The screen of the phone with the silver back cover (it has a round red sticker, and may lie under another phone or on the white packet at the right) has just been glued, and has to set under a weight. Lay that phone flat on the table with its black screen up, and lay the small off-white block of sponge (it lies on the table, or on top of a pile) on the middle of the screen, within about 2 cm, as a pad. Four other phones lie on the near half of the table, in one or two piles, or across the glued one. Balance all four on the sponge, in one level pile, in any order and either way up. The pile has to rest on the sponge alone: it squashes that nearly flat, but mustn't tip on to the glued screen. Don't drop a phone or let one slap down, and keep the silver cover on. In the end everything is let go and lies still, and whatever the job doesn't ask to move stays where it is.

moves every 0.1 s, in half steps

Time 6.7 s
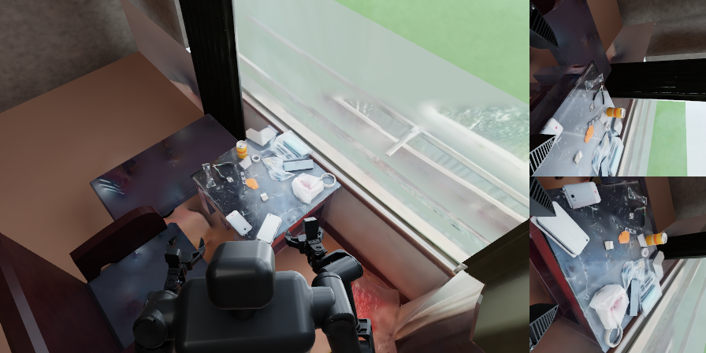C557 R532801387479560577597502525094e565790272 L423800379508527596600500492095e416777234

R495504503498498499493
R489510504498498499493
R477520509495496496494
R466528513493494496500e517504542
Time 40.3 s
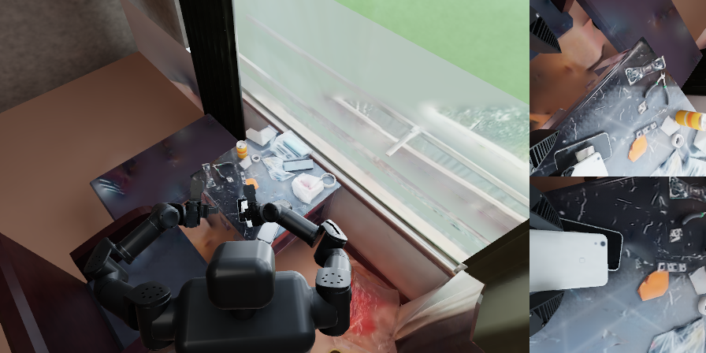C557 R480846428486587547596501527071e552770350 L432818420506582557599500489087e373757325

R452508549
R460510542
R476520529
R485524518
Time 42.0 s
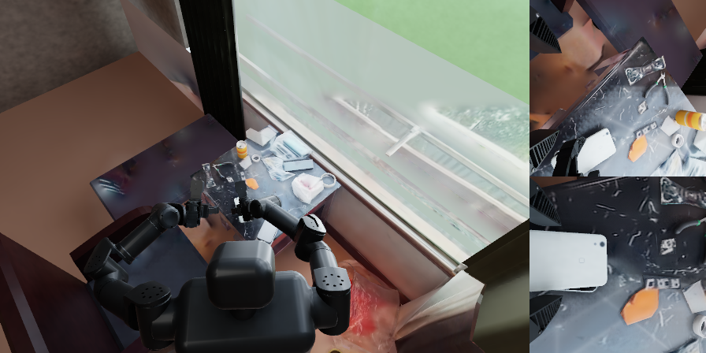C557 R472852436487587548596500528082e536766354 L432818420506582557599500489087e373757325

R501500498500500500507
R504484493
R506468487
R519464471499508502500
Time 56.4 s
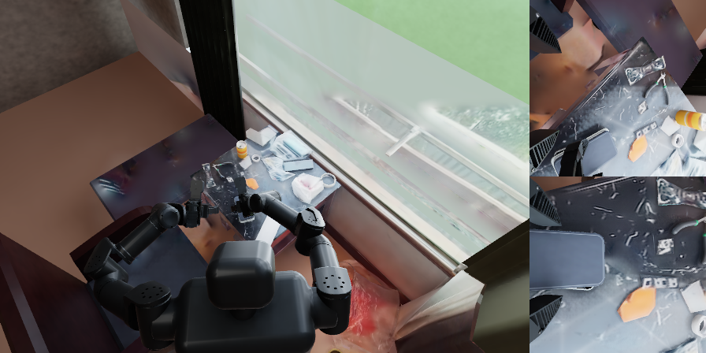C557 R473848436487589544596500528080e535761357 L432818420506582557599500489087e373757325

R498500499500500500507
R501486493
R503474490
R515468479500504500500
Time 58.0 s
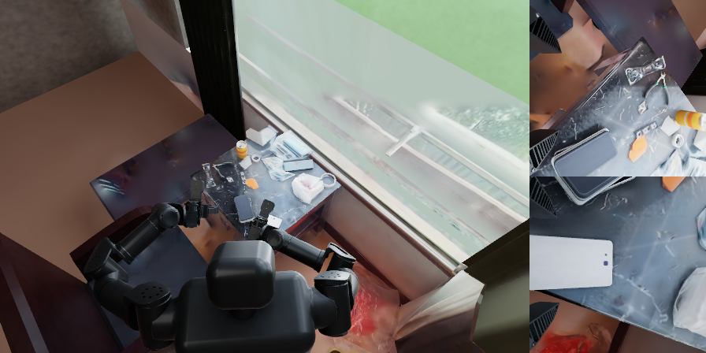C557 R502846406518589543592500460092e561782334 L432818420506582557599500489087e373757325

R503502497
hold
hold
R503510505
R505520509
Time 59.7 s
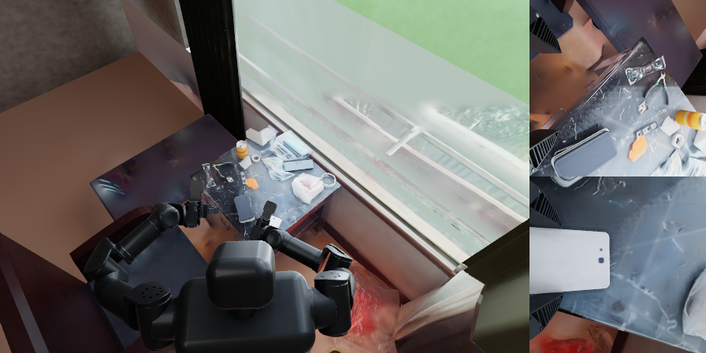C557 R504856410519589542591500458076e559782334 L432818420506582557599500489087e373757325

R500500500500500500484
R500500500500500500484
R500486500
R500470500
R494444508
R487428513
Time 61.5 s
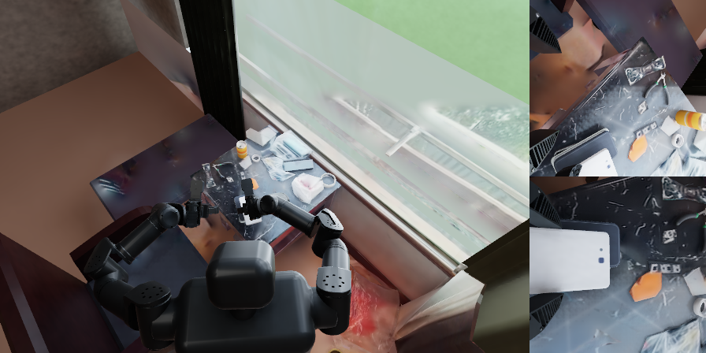C557 R480842430488589544596500526076e550763356 L432818420506582557599500489087e373757325

R497498503
hold
hold
hold
R492500509
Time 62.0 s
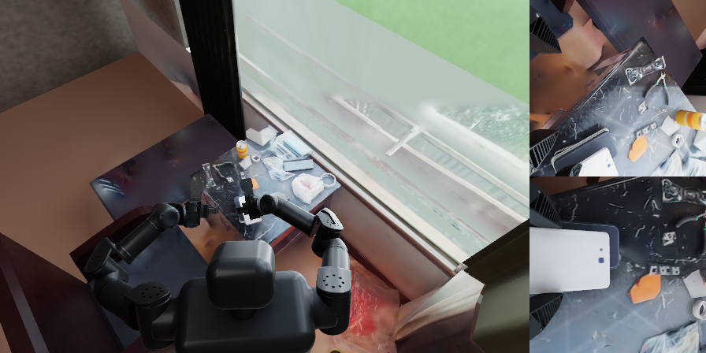C557 R480842430487589544596500527076e549762356 L432818420506582557599500489087e373757325

R483502517
R468502526
R466504532
R474512525
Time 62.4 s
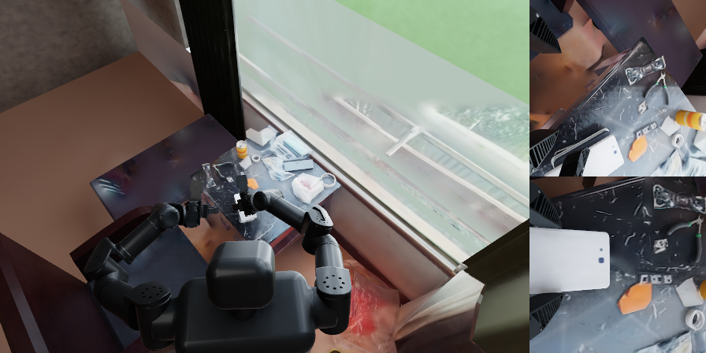C557 R474842434487589544596501528076e542760358 L432818420506582557599500489087e373757325

R486522517
R496522507
R500514503
R502510501
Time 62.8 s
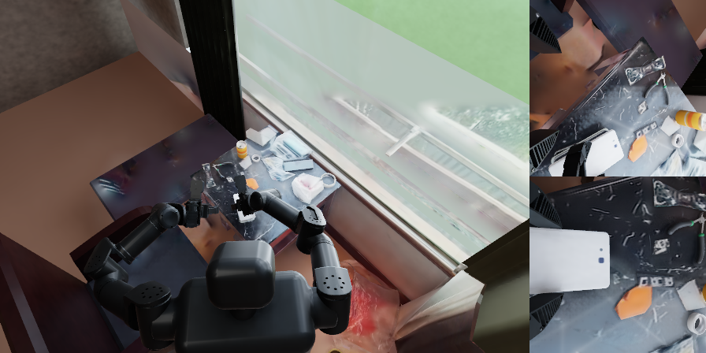C557 R473846437487589544596500527076e536760358 L432818420506582557599500489087e373757325

R500508500
R497506497
R498504499
R498504499
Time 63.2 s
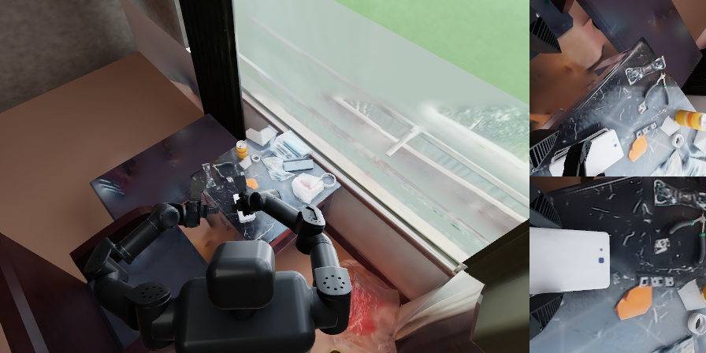C557 R473847437487589544596500527076e536760358 L432818420506582557599500489087e373757325

hold
hold
hold
R498500499500500500517
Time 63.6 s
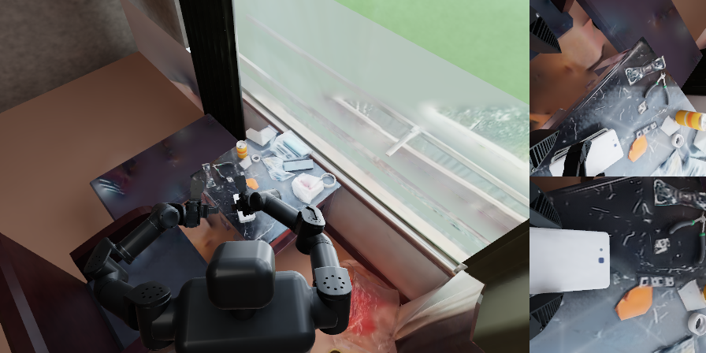C557 R473847437487589544596500527076e536760358 L432818420506582557599500489087e373757325

R500500497500500500517
R500500497500500500515
R500500497500500500508
R503482497
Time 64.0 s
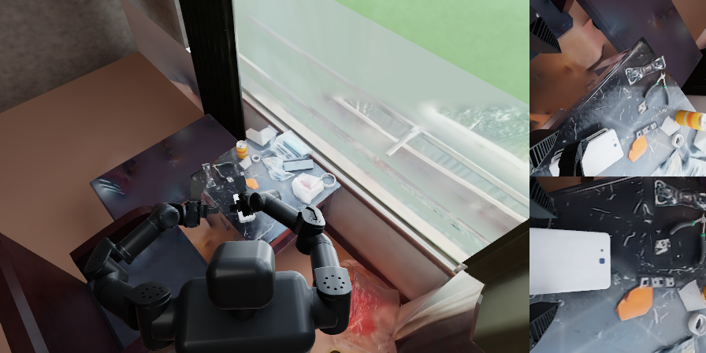C557 R473846436487589544596500527092e537760358 L432818420506582557599500489087e373757325

R504464493
R508438484
R515420476
R519422474
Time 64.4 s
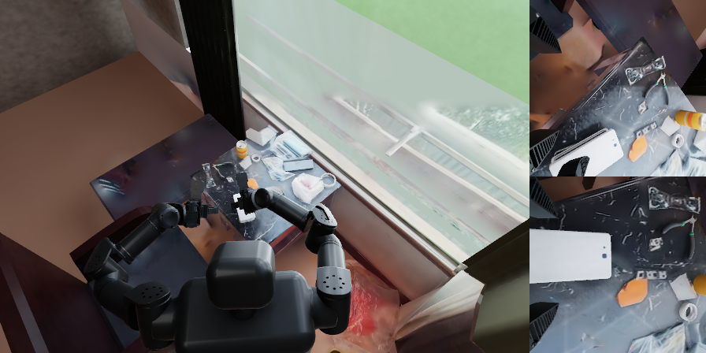C557 R476834433488589544596500527092e545759358 L432818420506582557599500489087e373757325

R519434474
R512458482
R505476491
R502490494
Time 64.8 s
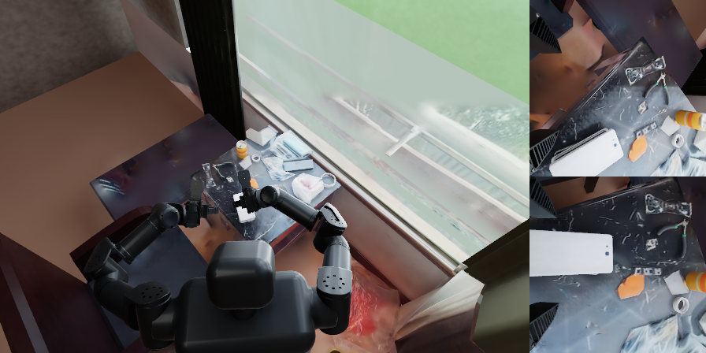C557 R478827430487589544596500527092e552759358 L432818420506582557599500489087e373757325

R503496497
hold
hold
hold
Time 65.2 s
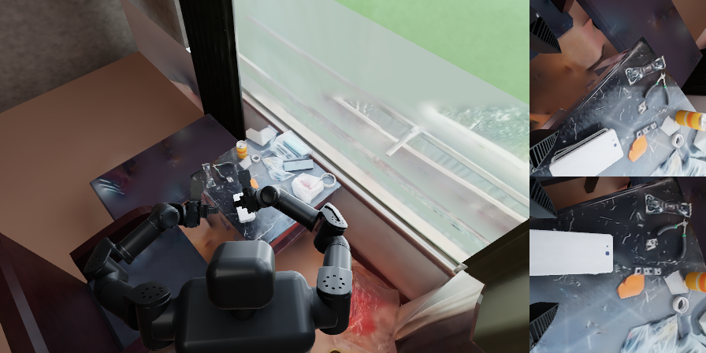C557 R478826430487589544596500527092e552759358 L432818420506582557599500489087e373757325

hold
hold
hold
hold
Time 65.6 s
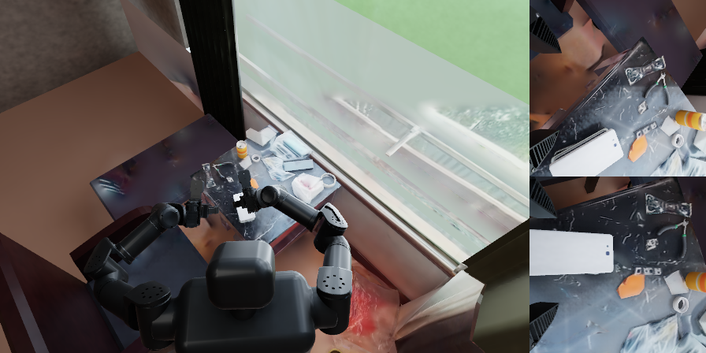C557 R478826430487589544596500527092e552759358 L432818420506582557599500489087e373757325

hold
hold
hold
hold
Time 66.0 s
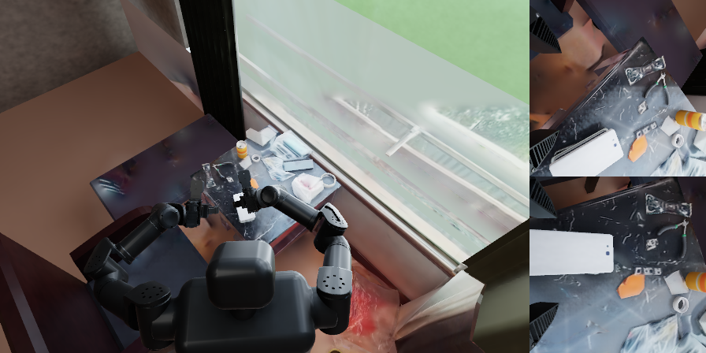C557 R478826430487589544596500527092e552759358 L432818420506582557599500489087e373757325

done
